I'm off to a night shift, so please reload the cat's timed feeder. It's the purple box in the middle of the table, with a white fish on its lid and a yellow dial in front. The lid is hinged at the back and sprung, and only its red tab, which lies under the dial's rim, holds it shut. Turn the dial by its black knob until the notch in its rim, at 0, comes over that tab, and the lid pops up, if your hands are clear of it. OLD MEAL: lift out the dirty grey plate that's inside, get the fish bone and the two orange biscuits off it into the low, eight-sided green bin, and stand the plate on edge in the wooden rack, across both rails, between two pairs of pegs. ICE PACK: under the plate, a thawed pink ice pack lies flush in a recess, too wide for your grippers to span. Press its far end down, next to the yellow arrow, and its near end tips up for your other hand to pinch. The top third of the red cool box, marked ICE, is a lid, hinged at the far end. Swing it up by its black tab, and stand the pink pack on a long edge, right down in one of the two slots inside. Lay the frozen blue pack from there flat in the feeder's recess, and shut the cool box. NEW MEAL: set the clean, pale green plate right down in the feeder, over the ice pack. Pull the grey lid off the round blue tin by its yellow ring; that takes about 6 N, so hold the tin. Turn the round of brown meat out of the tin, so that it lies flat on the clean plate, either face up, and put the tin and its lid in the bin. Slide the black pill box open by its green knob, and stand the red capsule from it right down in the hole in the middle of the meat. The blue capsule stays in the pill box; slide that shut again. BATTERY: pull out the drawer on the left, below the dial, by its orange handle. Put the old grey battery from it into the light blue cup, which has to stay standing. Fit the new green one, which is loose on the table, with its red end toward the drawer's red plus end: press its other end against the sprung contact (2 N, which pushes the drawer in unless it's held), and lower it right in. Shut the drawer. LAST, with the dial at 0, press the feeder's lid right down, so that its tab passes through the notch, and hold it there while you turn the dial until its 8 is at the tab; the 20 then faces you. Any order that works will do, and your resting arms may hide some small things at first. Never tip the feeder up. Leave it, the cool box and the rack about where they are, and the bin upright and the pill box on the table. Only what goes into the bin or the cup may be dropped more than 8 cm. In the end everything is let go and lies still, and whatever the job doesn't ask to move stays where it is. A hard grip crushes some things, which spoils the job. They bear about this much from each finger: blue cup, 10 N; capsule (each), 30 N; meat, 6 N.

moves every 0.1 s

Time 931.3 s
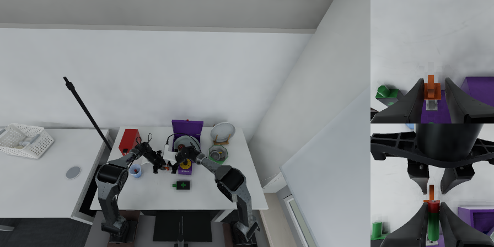C549 R479712354450586512508491599014 L472726353547588494506504600025

L501504496
L501503497
L500502498
hold
hold
L500500500499500500495
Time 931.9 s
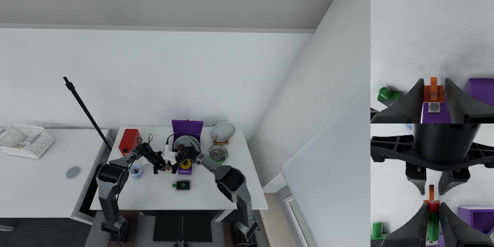C549 R479712354450586512508491599014 L472727353546588493507504600025

L500500500499500500495
L500499500499499500490
L500498500500500500490
L500498500500500500491
L500498500500500500494
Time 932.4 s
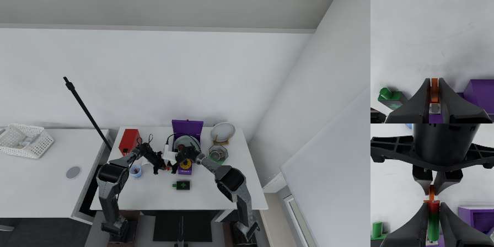C549 R479712354450586512508491599014 L472728352546588492507505600009

L500498501500500500495
L500499501500500500495
L500499501500499500495
L500499501500498500505
hold
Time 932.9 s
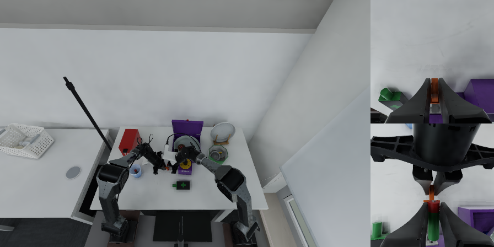C549 R479712354450586512508491599014 L472728352546588492509505600008

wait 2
L497499501
L494499501
L494499501
L495499500
L495499500
L496499500
L495499500
L496499500
L496499500
L498499500
hold
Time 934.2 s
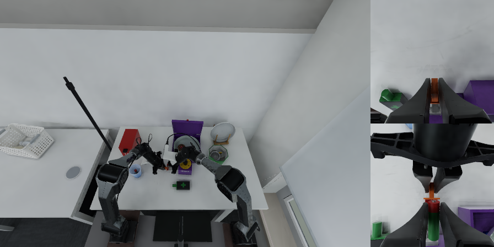C549 R479712354450586512508491599014 L471728352546589492508504600008

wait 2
R500510500
R500520501
R501526500499501500500
R502530498
R503526497498500499500
R503521498
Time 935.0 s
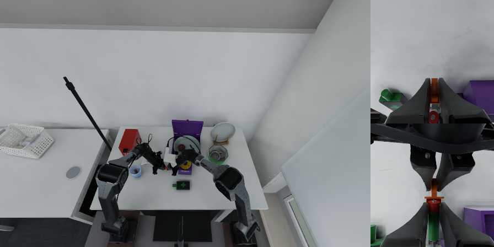C549 R479719354450586512508491599014 L471728352546589492508504600008

R506516497498500498500
R509514497498500498500
R514514496497499497500
R519515496497498496500
R517513496497499496500
